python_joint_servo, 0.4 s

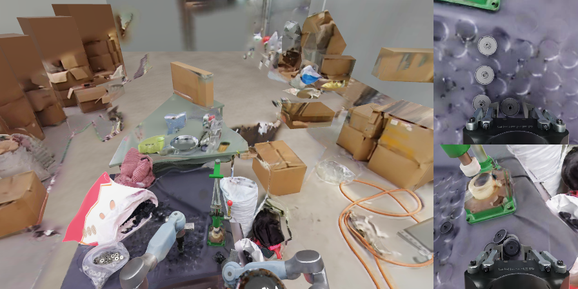R joints 9 71 -75 94 124 24 61, 542 54 7, 65 13 -75, -17 -94 -31, 31. L joints -8 -53 46 -56 10 24 78, 594 299 0, 0 -1 -100, -100 -9 0, 42. Camera -151 98 1282, 84 -1 -55, -2 -100 0
right.servo_j([0.155, 1.247, -1.302, 1.639, 2.162, 0.420, 1.063])
right.gripper.move(0.031)
left.servo_j([-0.147, -0.929, 0.801, -0.980, 0.180, 0.416, 1.359])
left.gripper.move(0.042)

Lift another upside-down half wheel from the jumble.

right.servo_j([0.153, 1.249, -1.300, 1.639, 2.163, 0.419, 1.066])
right.gripper.move(0.021)
left.servo_j([-0.160, -0.933, 0.820, -0.968, 0.171, 0.408, 1.362])
left.gripper.move(0.044)
